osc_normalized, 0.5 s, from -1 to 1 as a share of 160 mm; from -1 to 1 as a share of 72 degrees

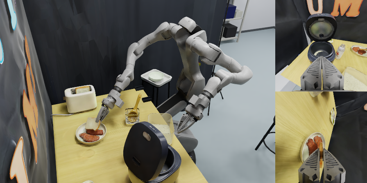R 670 86 99, 70 45 -56, 47 30 83, 13. L 297 499 257, 78 28 -56, 34 -94 0, 0. Camera 813 1248 1123, -29 -77 -56, -94 35 0

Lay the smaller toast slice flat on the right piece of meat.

[-0.083, -0.034, -0.128, 0.002, -0.002, -0.001, 0.30, 0.000, 0.000, 0.000, 0.000, 0.000, 0.000, 1.00]
